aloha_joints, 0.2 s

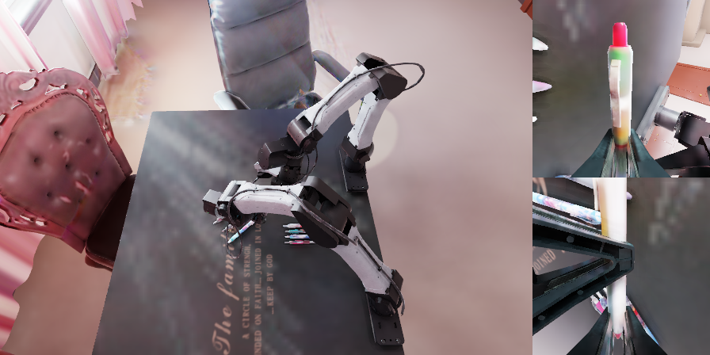R joints 26 85 51 -39 -14 61, 253 -61 82, 14 34 -93, -51 -78 -37, 12. L joints -28 133 100 -67 54 7, 300 -81 75, -46 -67 -58, -26 -52 81, 12. Camera 316 455 948, -1 -57 -82, -100 2 0
[-0.481, 2.313, 1.750, -1.165, 0.939, 0.118, 0.12, 0.455, 1.479, 0.891, -0.688, -0.249, 1.057, 0.12]

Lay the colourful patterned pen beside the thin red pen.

[-0.481, 2.313, 1.750, -1.165, 0.939, 0.118, 0.07, 0.455, 1.479, 0.891, -0.688, -0.249, 1.057, 0.07]
